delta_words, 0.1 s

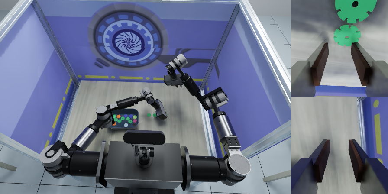R 248 1010 778, 37 89 25, 93 -33 -17, 23. L 167 1259 675, 45 89 11, -23 0 97, 28. Camera 1281, 0 83 56, 100 0 0

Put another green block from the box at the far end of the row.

R right 0 open 1 L left 2 up 25 open 16
